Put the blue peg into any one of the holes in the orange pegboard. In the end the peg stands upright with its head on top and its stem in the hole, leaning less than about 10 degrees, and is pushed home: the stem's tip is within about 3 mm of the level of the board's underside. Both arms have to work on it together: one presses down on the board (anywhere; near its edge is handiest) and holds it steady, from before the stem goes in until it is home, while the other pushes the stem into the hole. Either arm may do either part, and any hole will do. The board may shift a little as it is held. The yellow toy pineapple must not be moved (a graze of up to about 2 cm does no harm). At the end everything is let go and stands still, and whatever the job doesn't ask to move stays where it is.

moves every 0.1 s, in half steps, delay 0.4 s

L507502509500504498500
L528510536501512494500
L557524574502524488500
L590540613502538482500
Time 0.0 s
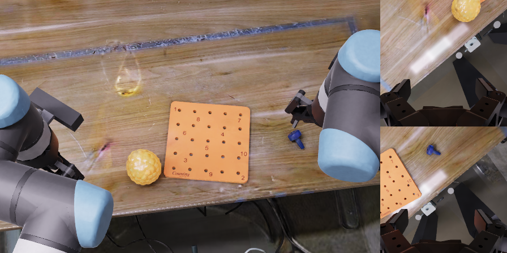C567 R563710333501600500584500445085 L441714316501600500585499447085

L617558639503550476500
L637578655506558473500
L652600661510564471500
L661618657512568469500
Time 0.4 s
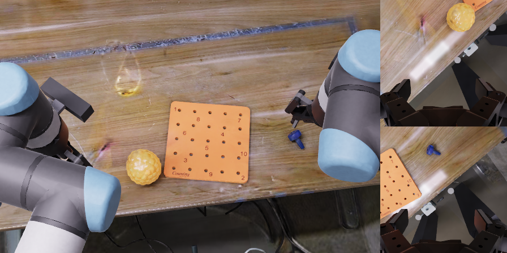C567 R563710333501600500584500445085 L449717327507600500577495436085

L663634643514568468500
L657644624516566468500
L646650600518562470500
L627642575518556474500
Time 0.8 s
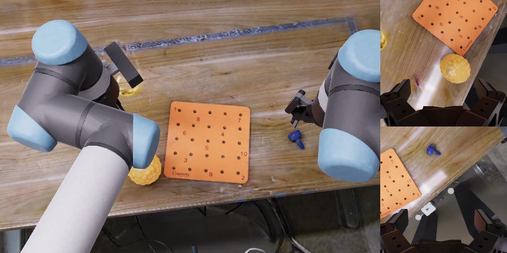C567 R563710333501600500584500445085 L476733356525597500545488412085

L604626552515546478500
L576600532513534481500
L548566517508522489500
L522532505503510494500
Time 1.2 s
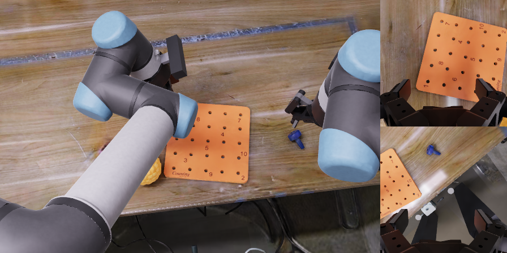C567 R563710333501600500584500445085 L503759376543590497506494400085

L506510501
L500504498
L500504498
L499506496
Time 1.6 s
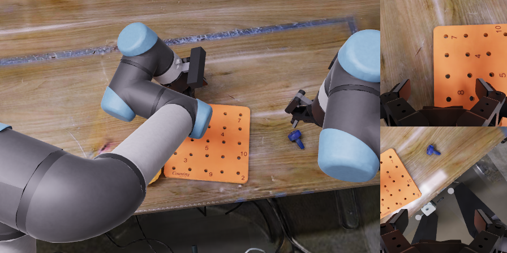C567 R563710333501600500584500445085 L513772381550587495489500401085

L499506496
L499506496
L500504498
L500504498
L500504498
L499504496
L499504496
L500504498
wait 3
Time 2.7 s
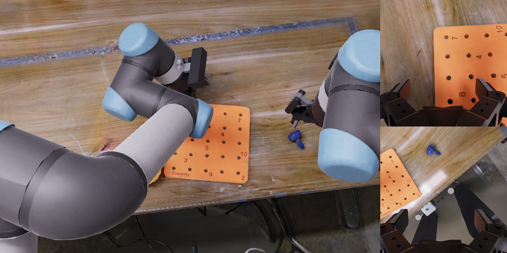C567 R563710333501600500584500445085 L513772381550586495489500401085

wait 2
R502502502498504500500
R503506506496510499500
R505510511496516497500
R504512515494520497500
R506514519492522497500
R507518521490526497500
R509520525491530495500
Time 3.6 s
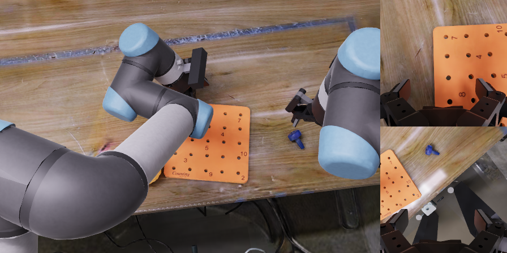C567 R564711334501600499581498441085 L513772381550586495489500401085

R508524527491536493500
R508526531489538490500
R508530531489540489500
R510534534488542486500
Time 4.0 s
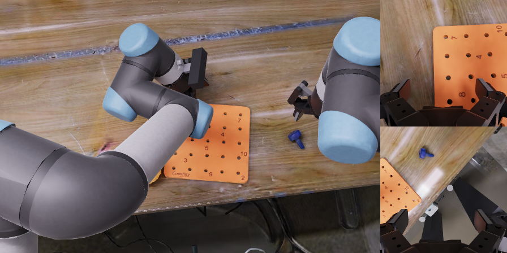C567 R565714338503600493570493429085 L513772381550586494489500401085

R509538536490546485500
R509540538488546482500
R507544539490546483500
R505548539490548481500
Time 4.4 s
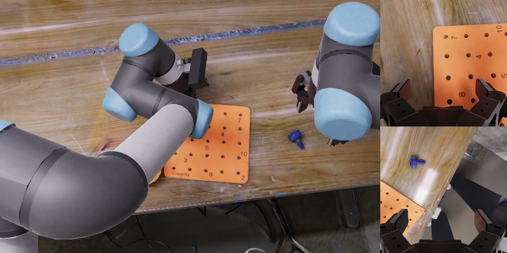C567 R566720343507599485550484415085 L513772381550586494489500401085

R505550537491548479500
R503552537491548475500
R503554537491546475500
R501558536494546473500
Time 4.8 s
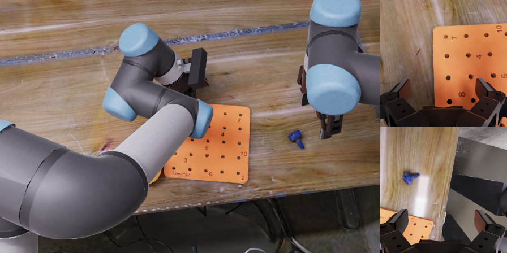C567 R568728350511596476520474406085 L513772381550586494489500401085

R501560534496544471500
R499560534496544469500
R500560532498542469500
R498560530498540469500
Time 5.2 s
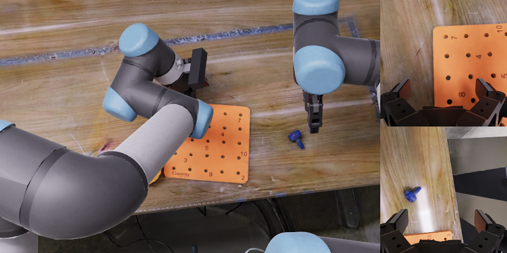C567 R568738356518592466487468406085 L513772381550586494489500401085

R497562526500536470500
R497560524500534470500
R497558522502532472500
R497556520502530472500
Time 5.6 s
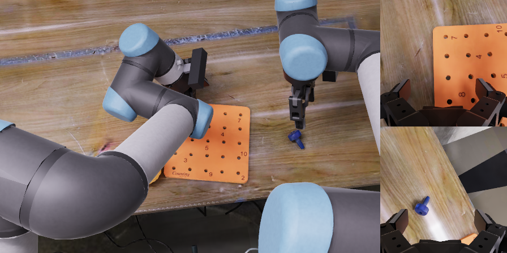C567 R568748362525588459457472414085 L513772381550586494489500401085

R495554520503528474500
R496550516503524474500
R496544514503520478500
R496538512503518480500
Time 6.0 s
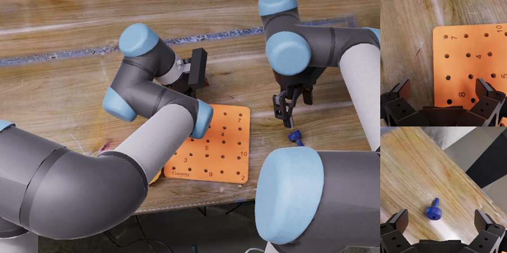C567 R568759366531583453436482426085 L513772381550586494489500401085

R497534510502514484500
R497528508502512486500
R497520506501508490500
R497512504501506492500
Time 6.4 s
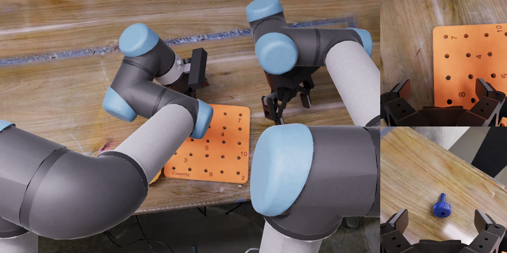C567 R567767368536579450424493435085 L513772381550586494489500401085

R500506502
hold
hold
hold
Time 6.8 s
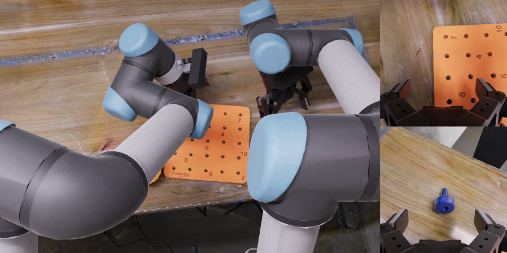C567 R566771369538577448420499440085 L513772381550586494489500401085

hold
R501510494500500500471 L498500498500500500460
R502518486500500500471 L496502497500500500460
R505524480500500500472 L494504497500500500460
R507524479500500500487 L496504499500500500460
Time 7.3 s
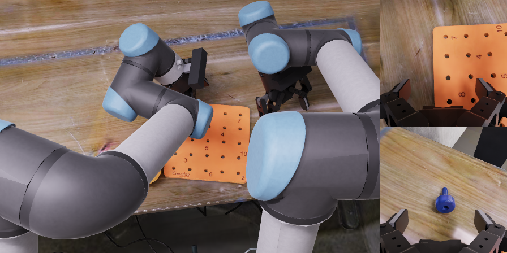C567 R567771369539576448420500440085 L513772381550586494489500401085

R509524479 L496504499502500500460
R511524479 L496506499502500500460
R511522481 L496506499502500500473
R510520483 L498504502500500500488
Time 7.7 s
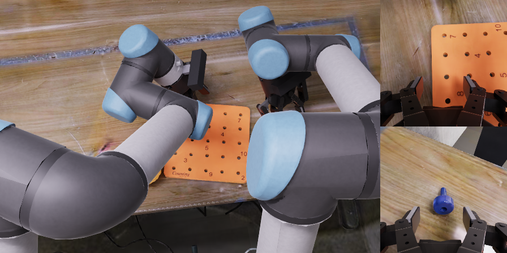C567 R567775367539576448420500440056 L513773380550586494489499401040

R508516487 L498504502
R508512489 L498504502
R505510491500502502492 L498504502
R505508491500502502492 L498504502
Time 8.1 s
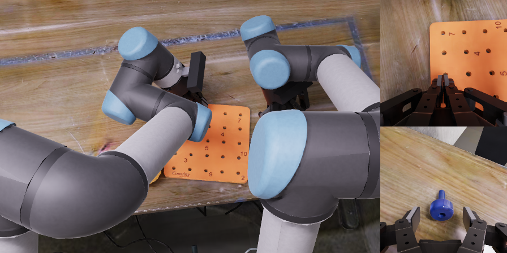C567 R568779364539576449420500440056 L512774380550587494489499401001

R503504494500502500487 L498506502
R503502496500500500494 L497506504
R501500496500500500460 L497506504
R501500496500500500460 L497504504
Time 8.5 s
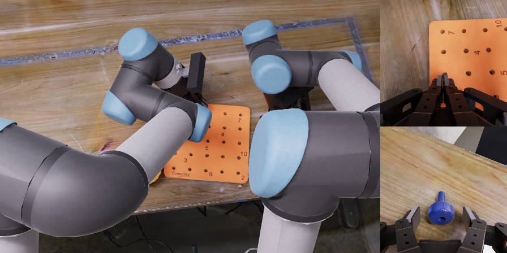C567 R569781362538577448419500441048 L512775379550587494489499401001

R501498496498500500460 L499502504
R501498496498500500468 L500504502
R500498498500500500468 L500504502
R500498498500500500468 L498504502
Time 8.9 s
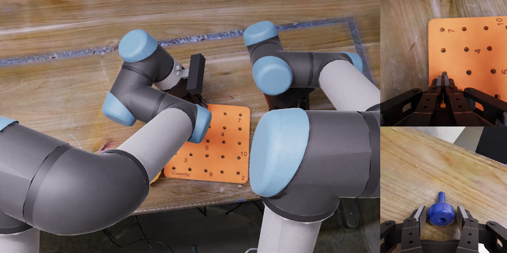C567 R570781362538577449419500441032 L512777379549587494489499401001

L499504504
L499504504
R500494498 L499504504
R500488500
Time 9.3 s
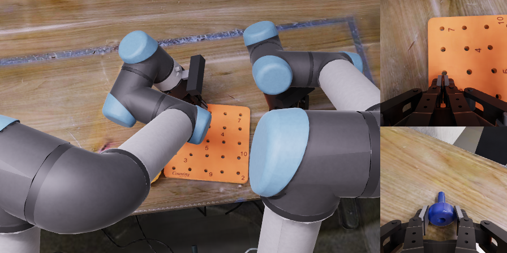C567 R570781362538577448419500441032 L512778379550587494489499401001

R500478500 L499502504
R500474500
R500478500
R500484502511494511490 L500500502
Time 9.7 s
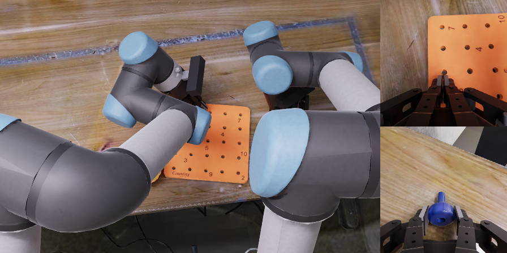C567 R570780362538576448420500441032 L512779379549587494489499401001

R497484504517490520490 L500502502
R496482503524486529490 L500504502
R496482503522486529490 L500504502
R496482503524486529490
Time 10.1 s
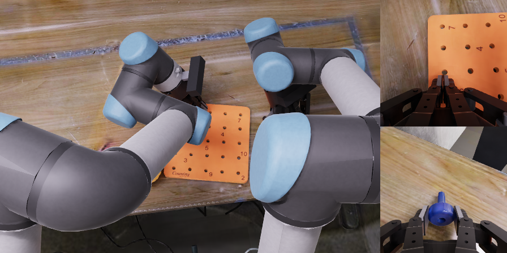C567 R570777362538577449420499440032 L512779379550587494489499401001

R494484503523486527490 L500502502
R496488501516492518490
R496490499512492516490
R496490499512492516490
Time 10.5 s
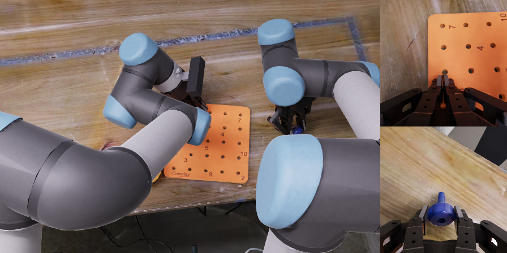C567 R569774363526590464426494433032 L512780379550587494489499401001

R496490499514490518490 L498500502
R496490501514492518490 L498502502
R496492499514494518490
R496492499514494516490
